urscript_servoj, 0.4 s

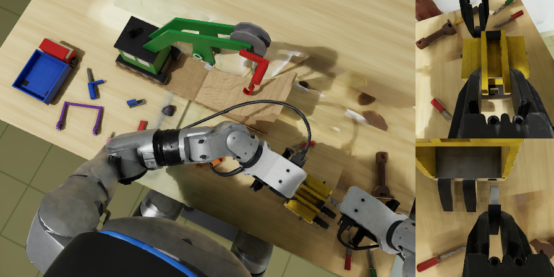R joints -8 -71 26 10 13 -5 60, 225 -255 49, 17 42 -89, 98 -17 11, 12. L joints -40 14 -52 -1 -11 31 -45, 211 -141 95, -8 -87 -48, -98 16 -12, 28. Camera 107 -5 712, 19 9 -98, 43 -90 0
servoj([-0.1438, -1.2349, 0.4504, 0.1678, 0.2290, -0.0896, 1.0509]) # right
rq_move(218) # right
servoj([-0.7008, 0.2524, -0.9023, -0.0090, -0.1966, 0.5374, -0.7915]) # left
rq_move(170) # left

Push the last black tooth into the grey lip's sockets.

servoj([-0.1514, -1.2259, 0.4597, 0.1301, 0.2254, -0.0503, 1.0442]) # right
rq_move(254) # right
rq_move(203) # left
